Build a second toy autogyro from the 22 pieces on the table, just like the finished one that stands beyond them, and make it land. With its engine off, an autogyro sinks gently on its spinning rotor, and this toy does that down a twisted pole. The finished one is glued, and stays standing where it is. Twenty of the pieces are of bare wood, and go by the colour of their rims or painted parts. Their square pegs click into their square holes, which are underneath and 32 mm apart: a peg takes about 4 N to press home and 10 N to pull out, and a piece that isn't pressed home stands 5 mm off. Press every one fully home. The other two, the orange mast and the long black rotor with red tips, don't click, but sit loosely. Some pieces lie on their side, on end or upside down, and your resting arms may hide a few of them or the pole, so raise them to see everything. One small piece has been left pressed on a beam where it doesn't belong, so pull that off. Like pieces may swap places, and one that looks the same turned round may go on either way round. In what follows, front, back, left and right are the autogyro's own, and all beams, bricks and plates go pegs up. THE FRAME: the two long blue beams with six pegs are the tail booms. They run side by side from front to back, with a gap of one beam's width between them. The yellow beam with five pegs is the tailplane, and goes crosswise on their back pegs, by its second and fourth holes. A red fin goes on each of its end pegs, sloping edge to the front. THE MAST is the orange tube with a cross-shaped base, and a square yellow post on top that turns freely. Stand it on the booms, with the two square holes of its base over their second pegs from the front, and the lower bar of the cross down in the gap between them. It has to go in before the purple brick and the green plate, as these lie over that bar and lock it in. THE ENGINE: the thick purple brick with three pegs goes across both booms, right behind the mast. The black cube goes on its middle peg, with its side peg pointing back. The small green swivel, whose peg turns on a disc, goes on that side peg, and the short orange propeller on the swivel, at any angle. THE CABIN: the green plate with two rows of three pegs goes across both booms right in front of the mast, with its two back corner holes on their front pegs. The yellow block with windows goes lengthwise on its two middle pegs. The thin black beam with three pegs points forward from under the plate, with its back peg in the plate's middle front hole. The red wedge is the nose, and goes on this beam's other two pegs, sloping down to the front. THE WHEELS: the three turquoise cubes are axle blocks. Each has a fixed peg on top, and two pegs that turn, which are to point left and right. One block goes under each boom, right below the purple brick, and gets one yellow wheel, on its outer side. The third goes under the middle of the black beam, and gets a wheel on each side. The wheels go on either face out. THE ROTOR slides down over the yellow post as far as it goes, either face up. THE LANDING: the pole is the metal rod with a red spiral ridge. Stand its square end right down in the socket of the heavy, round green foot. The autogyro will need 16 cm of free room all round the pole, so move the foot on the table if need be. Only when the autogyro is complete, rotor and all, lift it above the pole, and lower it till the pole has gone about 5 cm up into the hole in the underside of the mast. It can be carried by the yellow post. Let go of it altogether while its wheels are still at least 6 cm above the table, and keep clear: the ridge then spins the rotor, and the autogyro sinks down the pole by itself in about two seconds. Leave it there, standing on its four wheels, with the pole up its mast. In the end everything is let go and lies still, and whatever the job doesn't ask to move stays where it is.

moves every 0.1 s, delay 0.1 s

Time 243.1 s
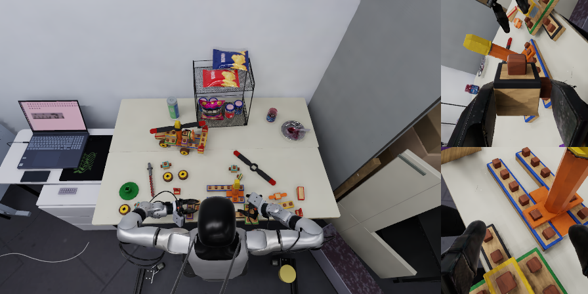C558 R531768339427557539547500588070e584711293 L480759333595523523493585448042e420720297

L496497505490483484490
L495498504490483484490
L497497504490484483490
L497497503491484483490
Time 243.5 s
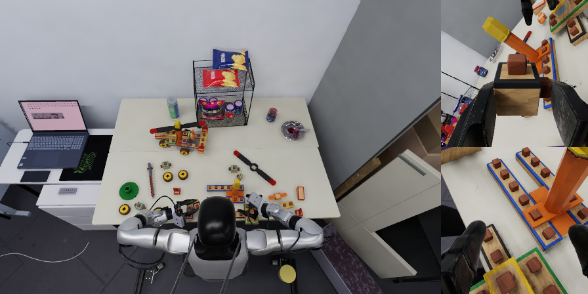C558 R531768339427557539547500588070e584711293 L479759334592509539519577440042e420723295

L496498503491483484490
L496499502491483484490
L496498503492483484490
L496499502492483484490
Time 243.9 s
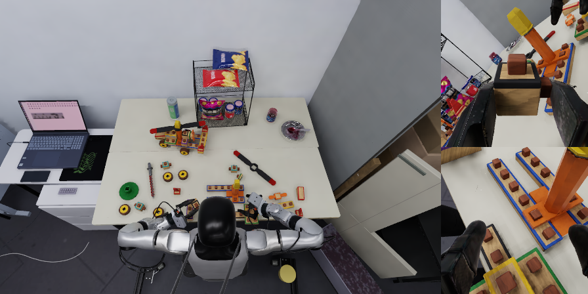C558 R531768339427557539547500588070e584711293 L478758335583496556544565439042e420726292

L495500502492483484490
L495501501492483484490
L495501501493483484490
L495502501493483484490
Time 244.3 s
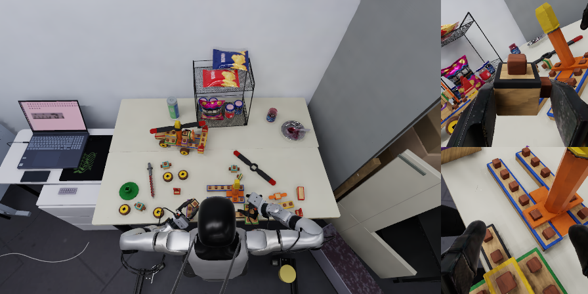C558 R531768339427557539547500588070e584711293 L477758336568486572567550446042e421731290

L495502500493483485490
L494504500492483485490
L494504500492483485490
L494505500492482485490
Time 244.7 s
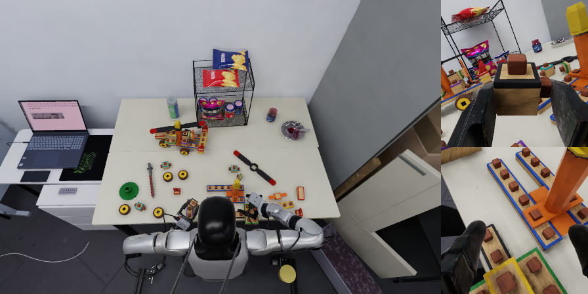C558 R531768339427557539547500588070e584711293 L475758337548481585585533459042e423738286

L494506499492482486490
L494508499491482487490
L493509499491483488490
L495507498493489492490e508510487
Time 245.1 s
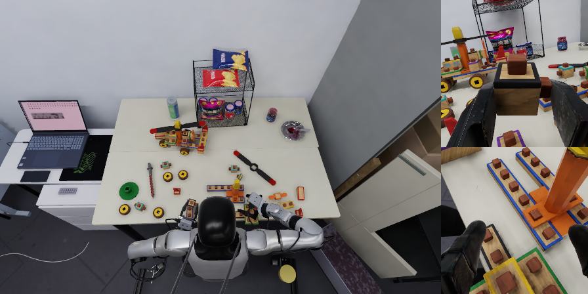C558 R531768339427557539547500588070e584711293 L473760338525482595596515477042e426744283

L497507498494492494490e506507489
L497507498494493495490
L498507499494493495490
L497509498493492495490
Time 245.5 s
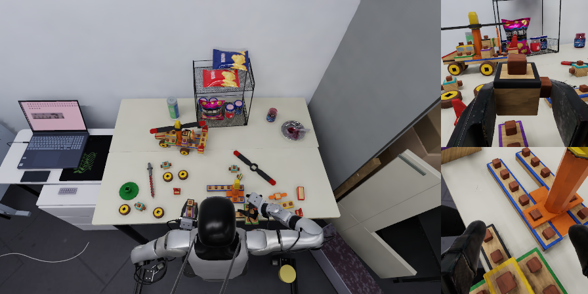C558 R531768339427557539547500588070e584711293 L471762338513486598599507488042e429747280

L499507497494494495490
L500504496496497497490
L501502496497499498490
L502501496
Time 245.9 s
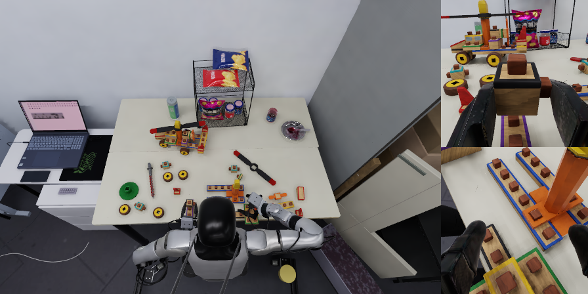C558 R531768339427557539547500588070e584711293 L470764339506490599600504495042e430748279

L502501496
L502501496
L502501496
L501501497
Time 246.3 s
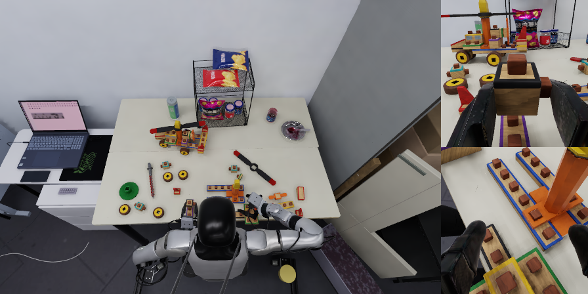C558 R531768339427557539547500588070e584711293 L471764338505491599600503495042e430748279

hold
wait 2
L499505500498499499490
L498508501497497499490
L497511501495496498490
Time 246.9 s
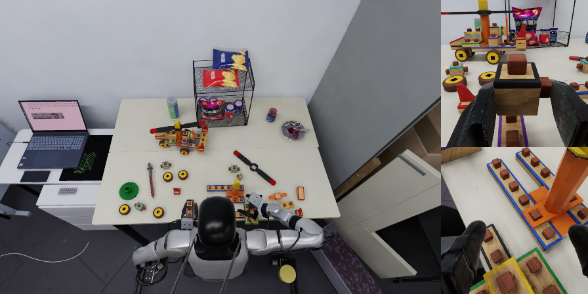C558 R531768339427557539547500588070e584711293 L471765338505492600600501495042e430749279

L496512501495496499490
L496512501495496500490
L497512501495496500490
L497512501495496500490
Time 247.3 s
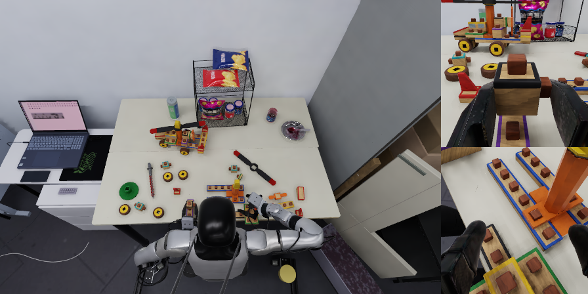C558 R531768339427557539547500588070e584711293 L470768338501497600600498499042e432750278

L497509500496497500490
L498506500e503502494
L499504500e502501494
L499502501
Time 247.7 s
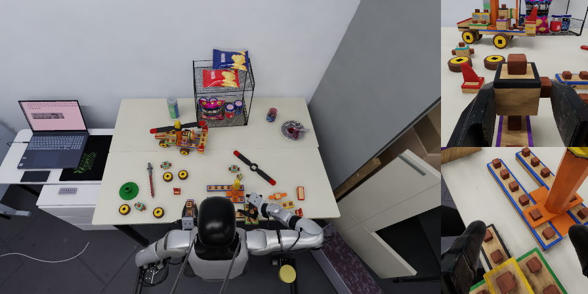C558 R531768339427557539547500588070e584711293 L470770338497501600600498503042e433751278

L499501502
hold
L499502501
L499501500
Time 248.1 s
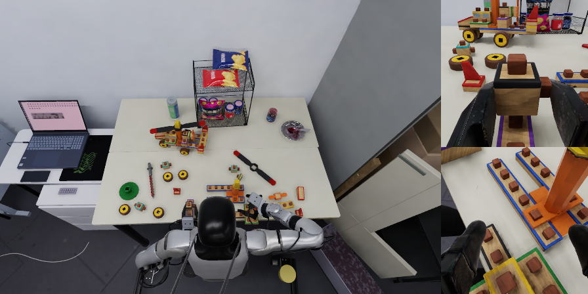C558 R531768339427557539547500588070e584711293 L469771338497502600600498503042e433751277

hold
hold
hold
L500502499
L500505497501501500490
